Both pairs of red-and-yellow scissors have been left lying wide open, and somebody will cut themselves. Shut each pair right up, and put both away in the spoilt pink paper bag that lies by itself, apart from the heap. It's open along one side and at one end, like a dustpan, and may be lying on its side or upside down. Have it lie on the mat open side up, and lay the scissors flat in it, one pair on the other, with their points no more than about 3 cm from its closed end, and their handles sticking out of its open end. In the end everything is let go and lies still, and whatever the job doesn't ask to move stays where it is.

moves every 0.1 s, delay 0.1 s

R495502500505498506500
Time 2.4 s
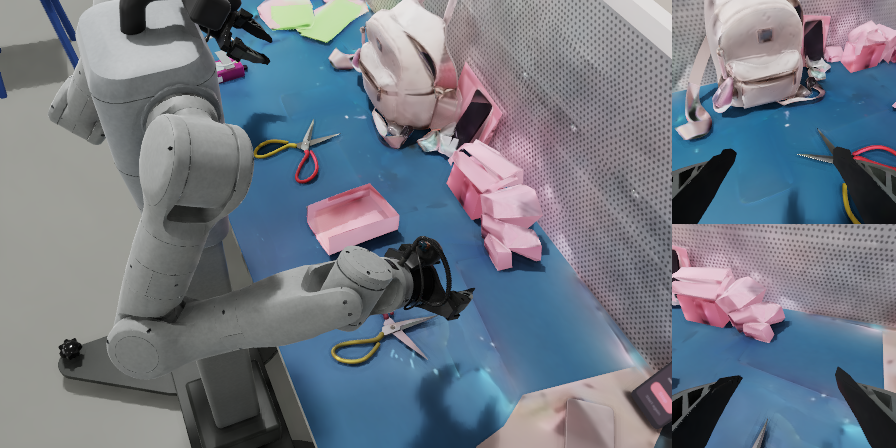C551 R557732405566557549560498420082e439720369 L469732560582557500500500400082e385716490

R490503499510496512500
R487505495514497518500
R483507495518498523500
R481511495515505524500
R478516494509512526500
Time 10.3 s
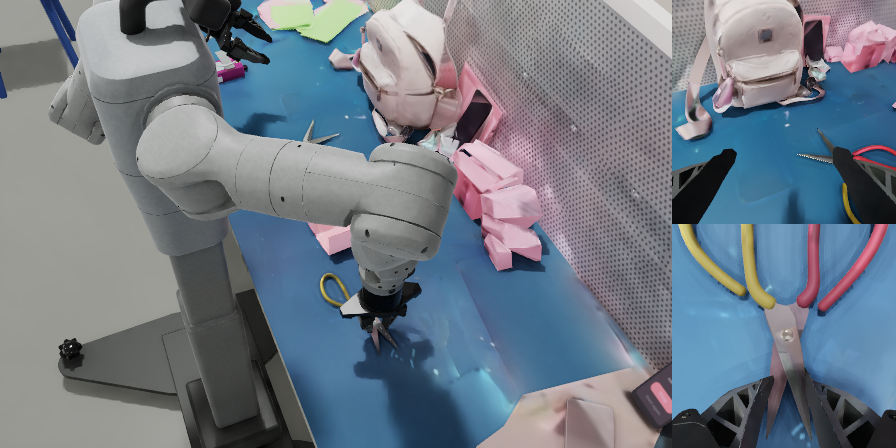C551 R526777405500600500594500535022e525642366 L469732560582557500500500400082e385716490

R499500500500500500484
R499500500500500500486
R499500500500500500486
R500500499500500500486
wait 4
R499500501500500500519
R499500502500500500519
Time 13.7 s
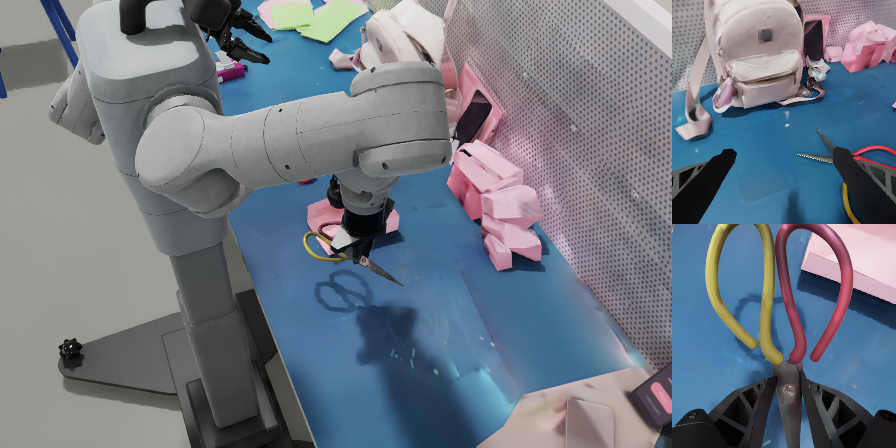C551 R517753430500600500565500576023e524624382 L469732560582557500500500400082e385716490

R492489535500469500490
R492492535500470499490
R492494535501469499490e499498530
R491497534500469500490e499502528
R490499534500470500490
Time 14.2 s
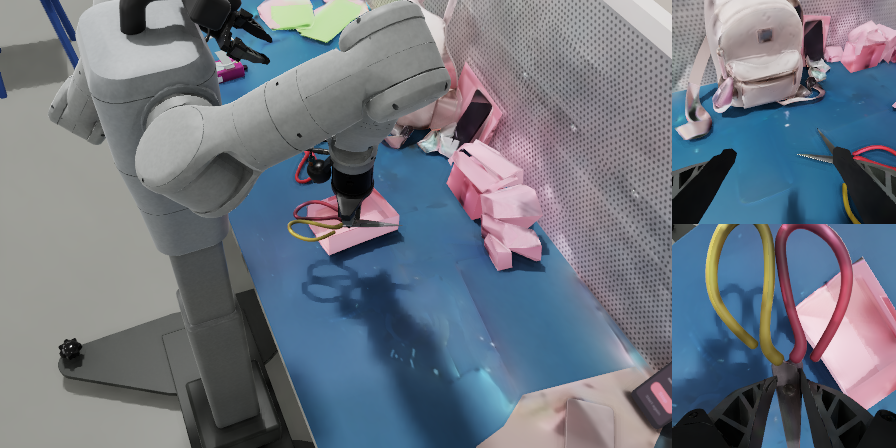C551 R512749448500600500511500599023e522620400 L469732560582557500500500400082e385716490

R490502535500470500490
R490503534500470500490
R492503529500475500490
R494503523500480500490
R497502512500490500490e501506507
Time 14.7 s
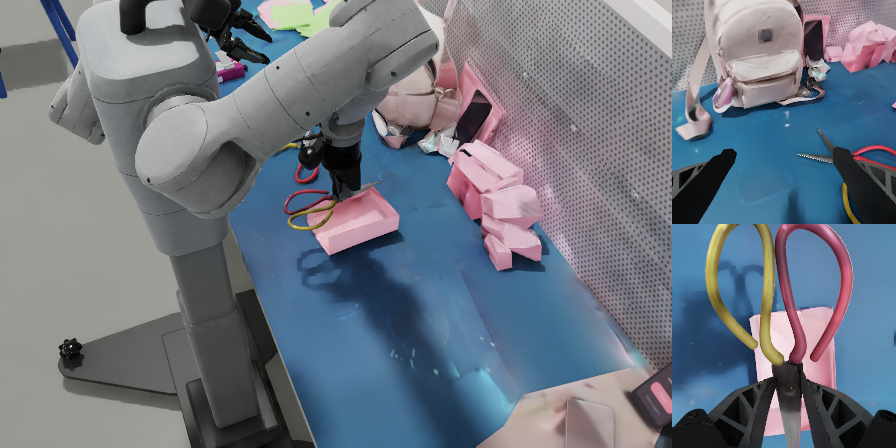C551 R508750464500600500460500592023e520621415 L469732560582557500500500400082e385716490

R499501504e503504499
hold
hold
hold
R499510499501502500490
R497520497501504500490
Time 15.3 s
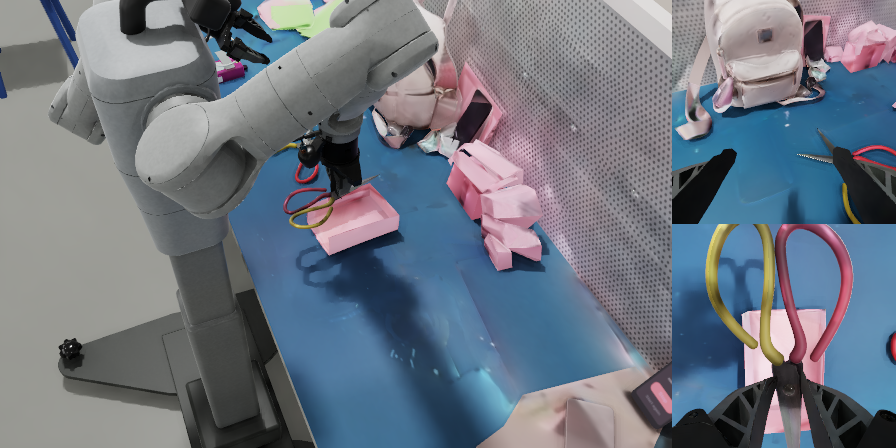C551 R507751466500600500455500590023e521624418 L469732560582557500500500400082e385716490

R495532494499505500490
R496538495499504500490
R497539496
R499536498
R501528499
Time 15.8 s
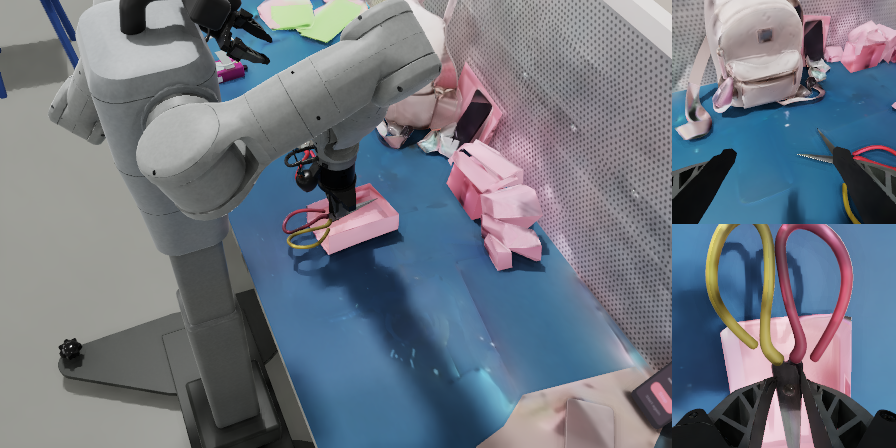C551 R506767465500600500461500592023e524635423 L469732560582557500500500400082e385716490

R502520500
R502514500
R501510500
R501505500500500500514e495498509
R500502500500500500510e495496508
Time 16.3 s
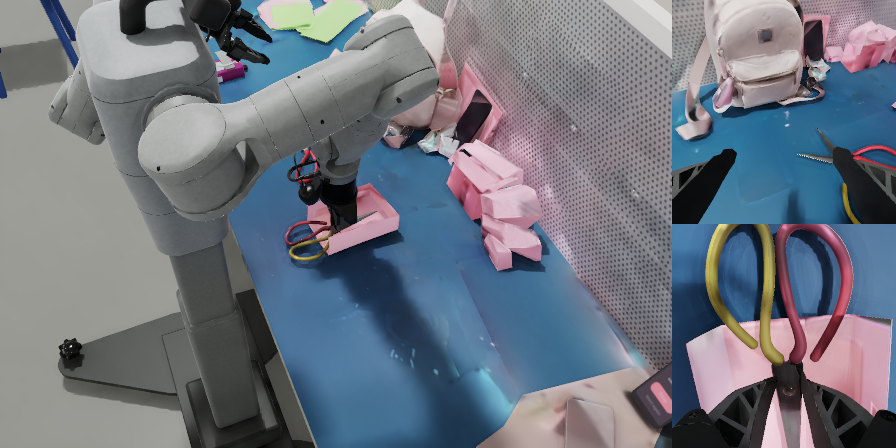C551 R507775465500600500461500592024e524642426 L469732560582557500500500400082e385716490

R502500499500500500507
hold
hold
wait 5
R500485500 L502502494492504502500
R500470500 L503505487484507503500
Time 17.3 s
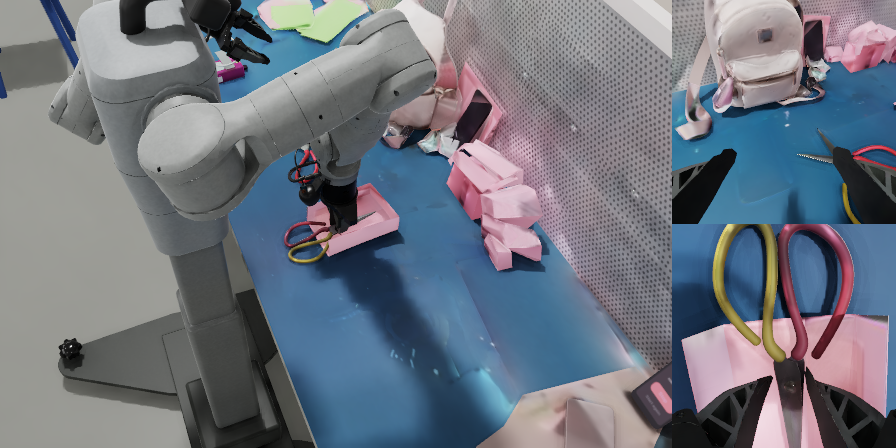C551 R507775464500600500461500592033e523639426 L469732559582558498499497400082e384716492

R501454500 L506508481477509505500e485482538
R501445498 L509510476471510506500e485477544
R508455478500499499515 L509518471472503511500
R514470458500499499515 L512521468473496515500
R515481446500500500540 L515520468482488519500e465452526
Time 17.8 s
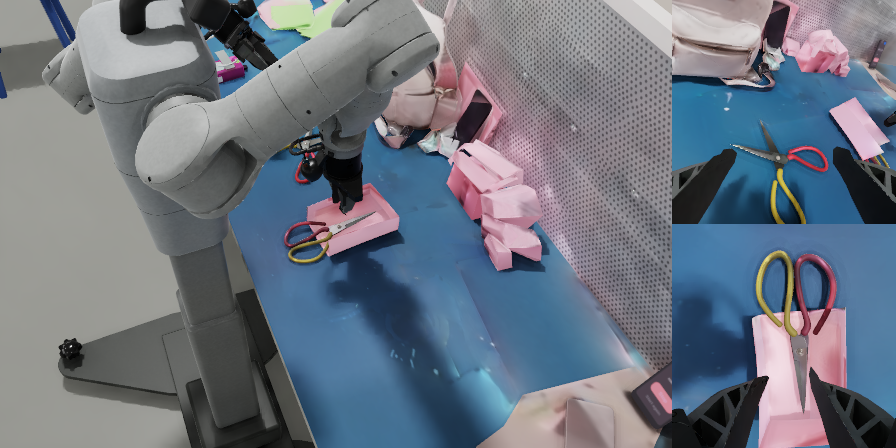C551 R509753458500600500461500592043e521622414 L473737547573557464495451413082e379708507

R516484445500501500535e499484443 L516519473492483524500e452417545
R516489443499501500520e497489442 L509527467496479534500e461411554
R516493444 L507536459497475544500e483425559
R515497443 L504542452499472552500e508420582
R516499443 L499548445500470561500e540412606
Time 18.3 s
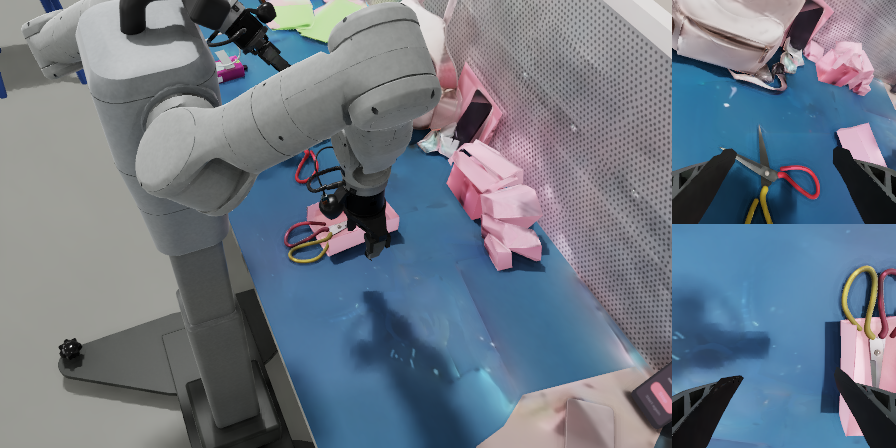C551 R519747430500600500460500592081e518614387 L484738546573564476518448417082e372694517

R513501452e488501456 L490555438501468571500e584390630
R511502462e489504463 L477564432501466582500e647348641
R505501480 L460571430501466587500e682337625
R501500495 L448577426501469590500e707349597
L439572429500476580500e688378568
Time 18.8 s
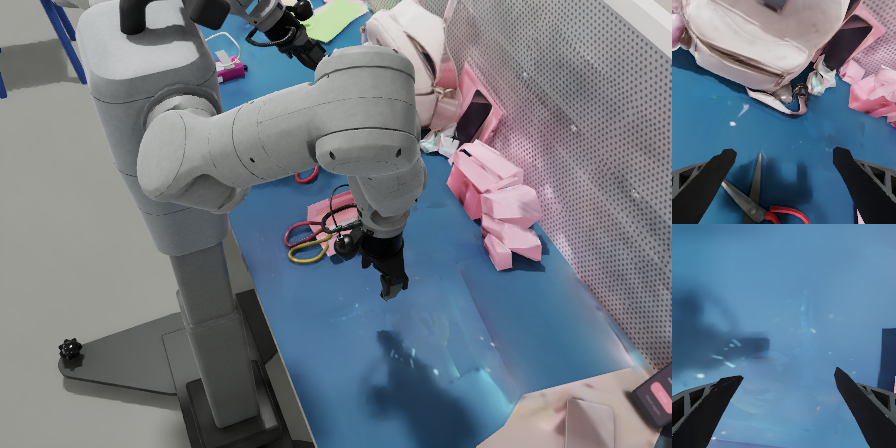C551 R524747411500600500461500592081e513614370 L501738543560580494549457424082e385671542

L432560445503483568500e656406538
L435540472508489552500e614435514
L457518490508496530500e565464501
L490504500503501507500
L499501502
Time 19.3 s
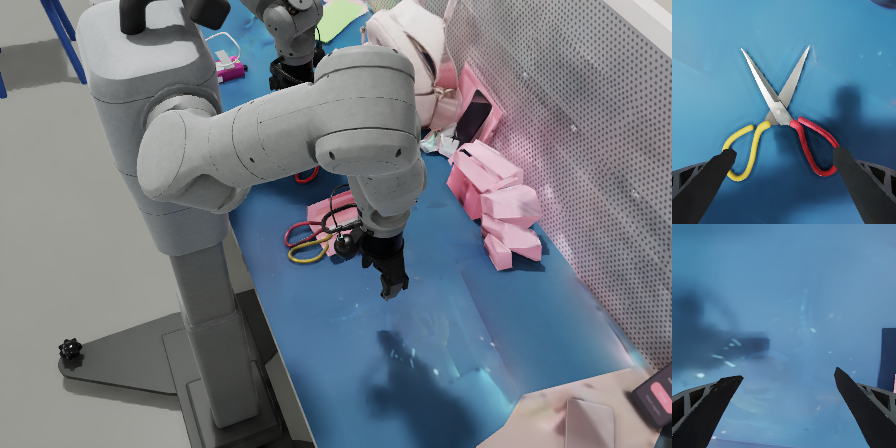C551 R524747411500600500461500592081e513614370 L485754527500600500577499436082e427644557

hold
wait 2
L506514509500499500495
L513527517500498500495
L515539522501498501492
L516545523501498501494
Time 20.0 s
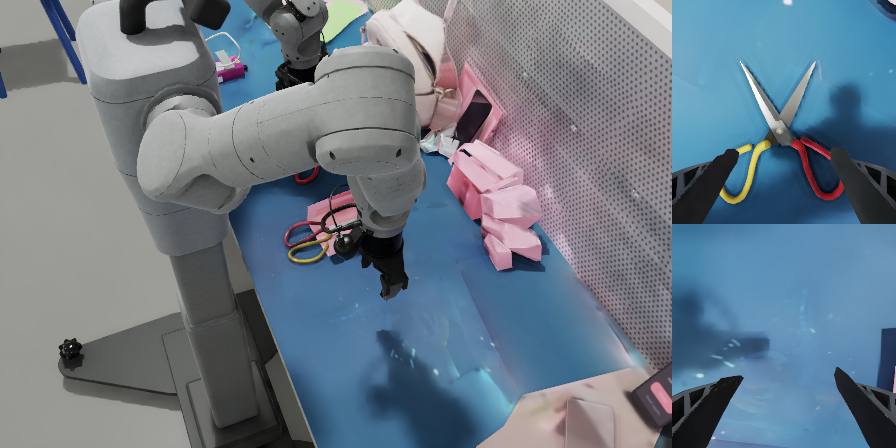C551 R524747411500600500461500592081e513614370 L489761532501600499579499438077e432645557

L507538514e527516497
L500528504
L499519499
L500514499
L501507499
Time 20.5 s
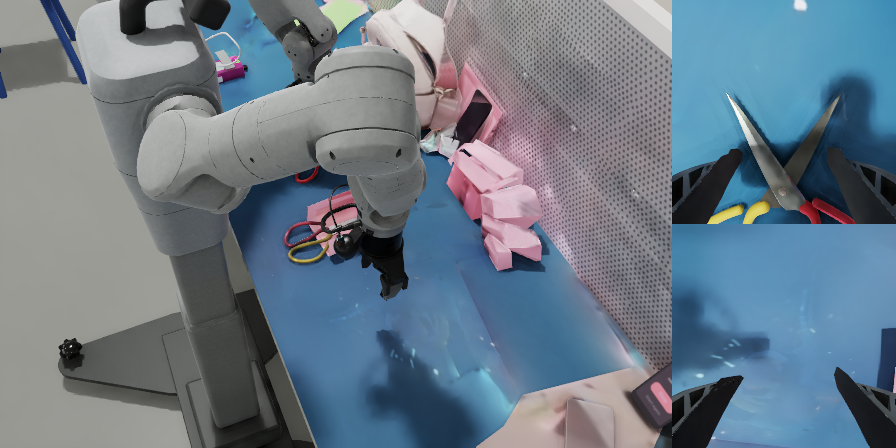C551 R524747411500600500461500592081e513614370 L492776537500600500580500439073e443650556

L501502499
hold
hold
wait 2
L500500499500500500460
L500500500500500500460
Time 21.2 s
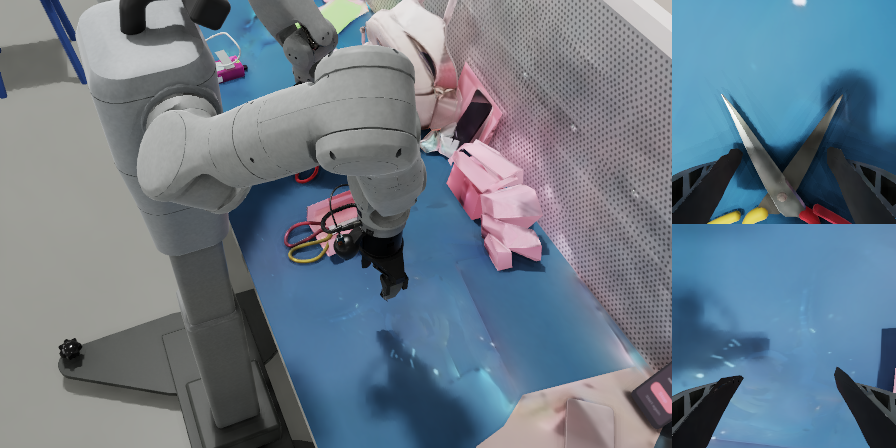C551 R524747411500600500461500592081e513614370 L492777537500600500579500439065e444651555

L500500500500500500460
L500500499500500500460
L500500499500500500472
L500500500500500500487
L500500500500500500487
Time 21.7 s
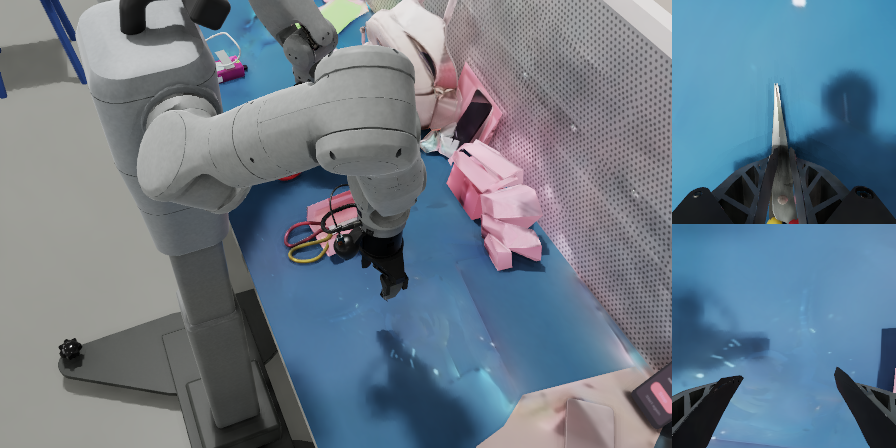C551 R524747411500600500461500592081e513614370 L492777537500600500579500439014e444651555

L500500499500500500487
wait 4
L499500499500500500520
L498500498499501500520
L494500493499501500515
L489500489
L485500485e501495499
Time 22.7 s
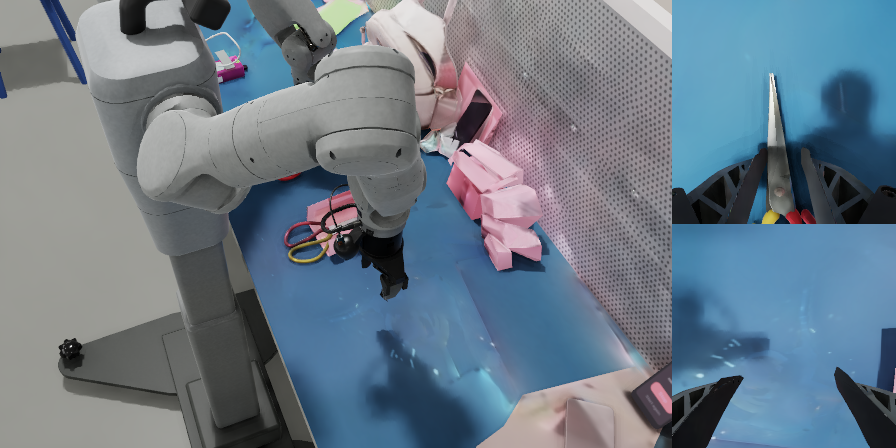C551 R524747411500600500461500592081e513614370 L491777535501600500579499438032e444651556

L485500485e502495499
L489499488
L491500492
L494500497501499501467
L497500501501499501467
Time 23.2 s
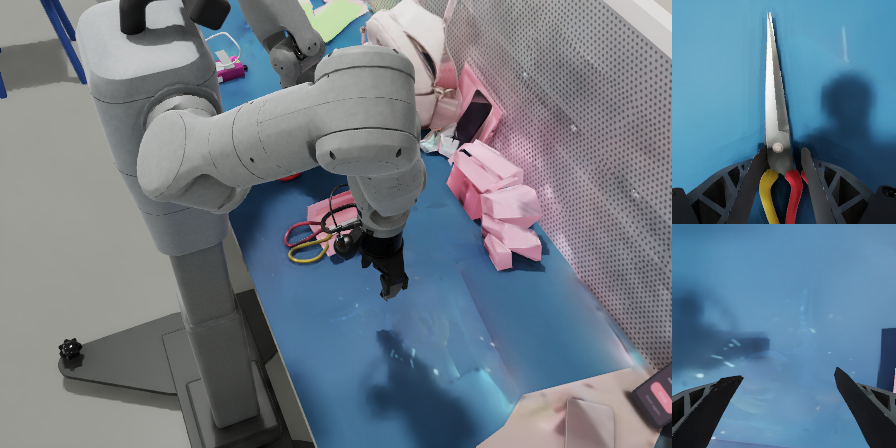C551 R524747411500600500461500592081e513614370 L486777528500600499579499439028e443650556

L499500501500500500477
L500500501500500500477
L500500501500500500477
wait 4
L500484501
L500468501
L507454488500502499490
L511447477500504499490
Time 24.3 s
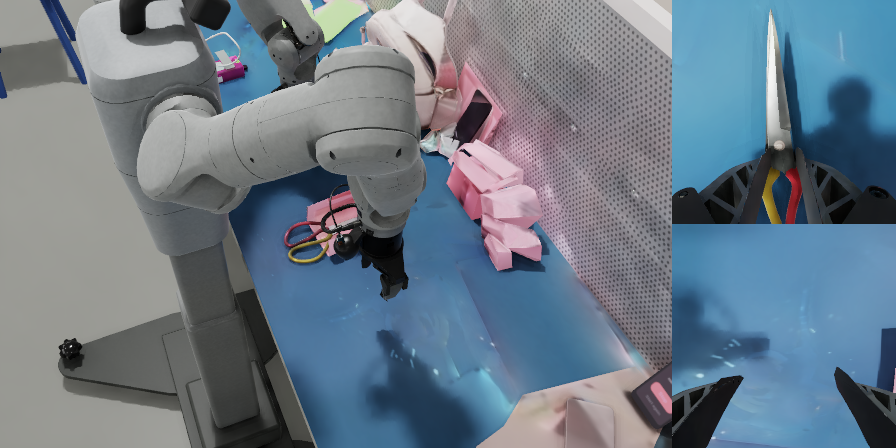C551 R524747411500600500461500592081e513614370 L485769528499600500579501438023e440647556

L519457459500509498490e505491497
L524469448500511498490e526498494
L519480438499513500490
L519484437499514500490
L519489437500514500490
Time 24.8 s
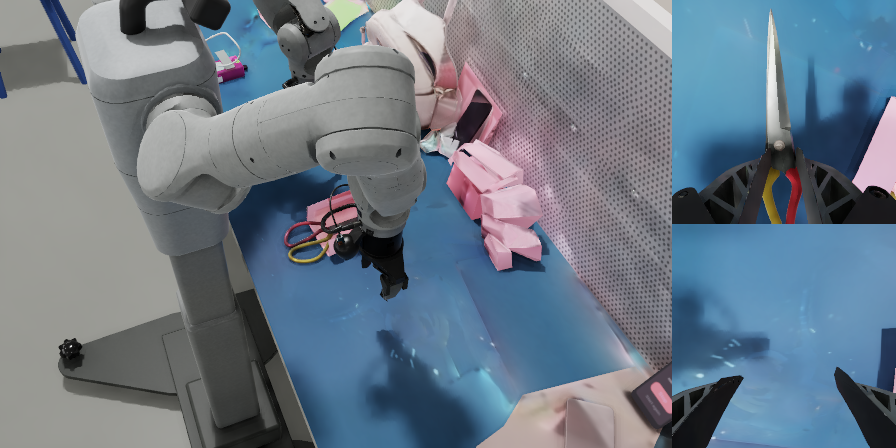C551 R524747411500600500461500592081e513614370 L494751505500600500568500427023e449643552

L520493437500513500490
L519500434499513501490
L518504433499513501490
L514505444499511501490
L512505455499509500490
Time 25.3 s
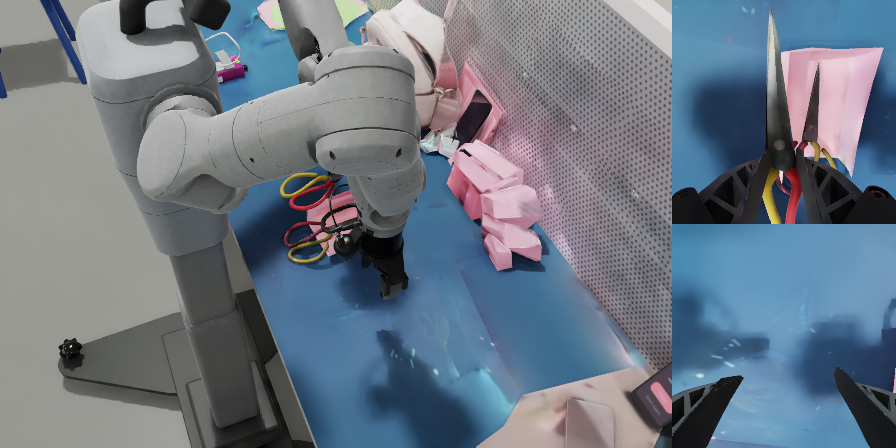C551 R524747411500600500461500592081e513614370 L505749474500600501551500414023e473650539

L506503475499505500490
L501501491
hold
hold
L500500498
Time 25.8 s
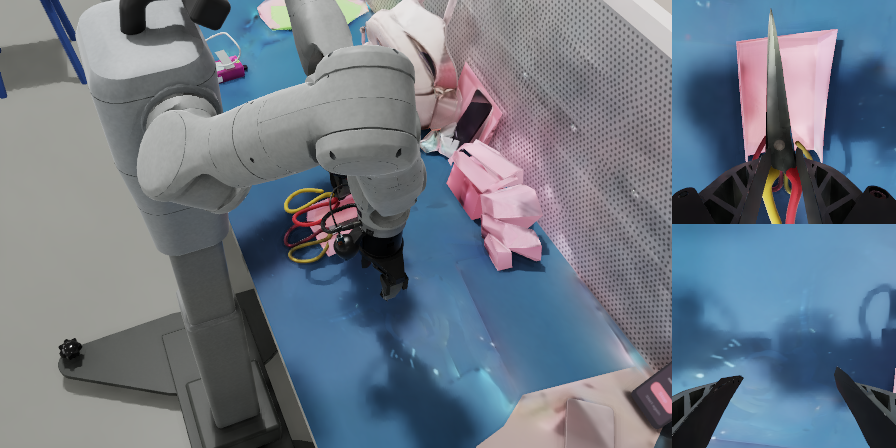C551 R524747411500600500461500592081e513614370 L507750466500600500545500411023e480653532

L500500498
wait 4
L496512498500502500490
L492524496500503500490
L489538498501503501490
L492545499501503501490
L496538502
L500528504
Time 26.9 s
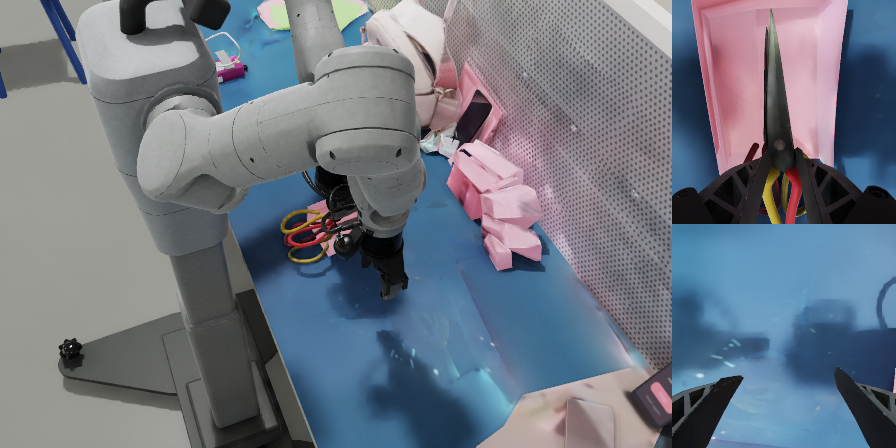C551 R524747411500600500461500592081e513614370 L505766463500600499541499409023e484656527

L502518504
L501513504
L500507503501500500514
L499502502501500500510
L499500501500500500507
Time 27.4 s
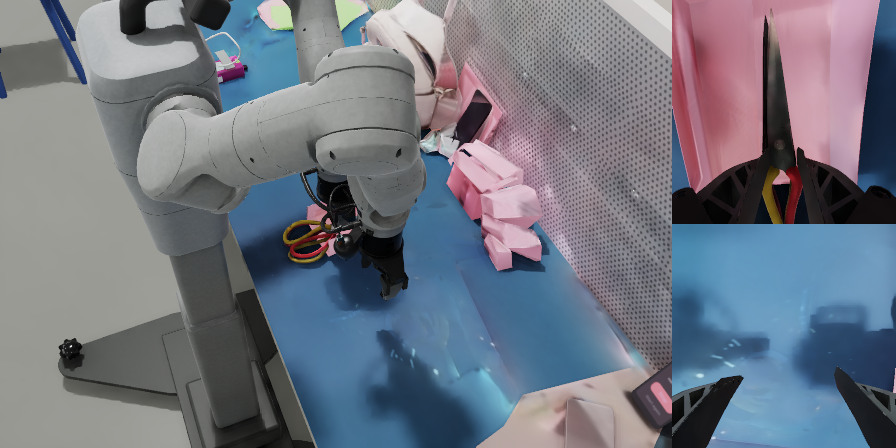C551 R524747411500600500461500592081e513614370 L506773464500600500541499409029e487656522

hold
L499500502
L499500502
L499501502
hold
hold
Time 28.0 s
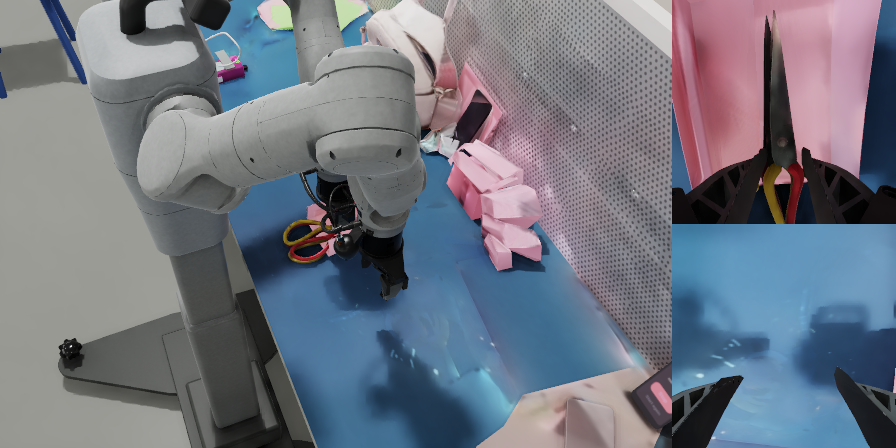C551 R524747411500600500461500592081e513614370 L506773464500600500541499409033e487656523

hold
L500484500
L500468500
L503450499500500499515
L502440498500500500515
L501446496499500499540
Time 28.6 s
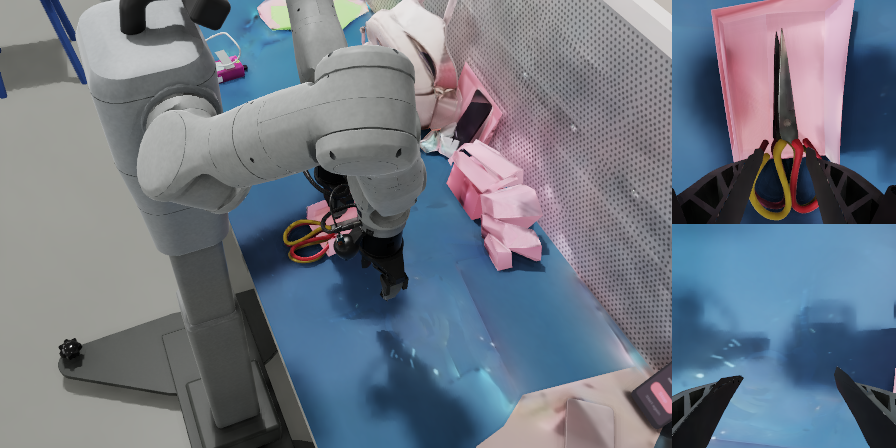C551 R524747411500600500461500592081e513614370 L505758465499600501541502409043e483652528

L499457495498499499535
L498478497499500500521
L500494497499500500505
hold
hold
